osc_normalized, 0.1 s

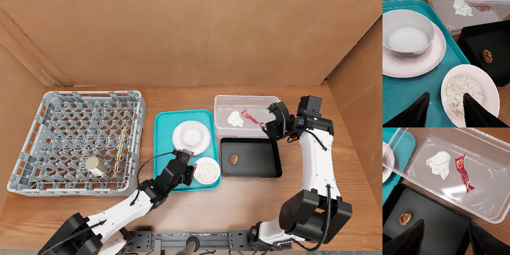R 402 -323 203, 47 23 -85, 42 -91 -2, 48. L 280 -8 109, 60 -51 -62, -48 -85 23, 41. Camera 54 -15 905, 45 0 -90, -1 -100 -1

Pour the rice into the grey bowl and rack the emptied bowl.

[0.000, 0.000, 0.000, 0.000, 0.000, 0.000, -0.01, 0.025, -0.026, -0.087, 0.010, 0.010, 0.001, 0.12]
